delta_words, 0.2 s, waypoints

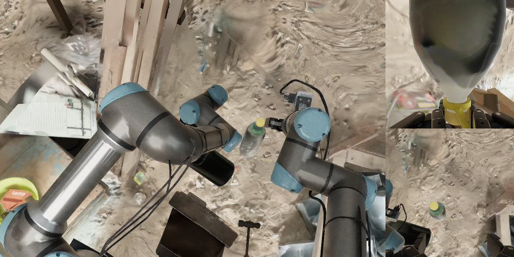R 283 1110 397, 7 95 30, 98 -1 -21, 87. L -85 1505 495, -57 78 -27, -23 -47 -85, 33. Camera 1675, 0 94 34, 100 0 0

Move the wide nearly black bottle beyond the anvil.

R right 0 tipaway 0 open 1 L right 20 up 50 away 10 tipaway 11 cw 8 tipleft 9 close 33
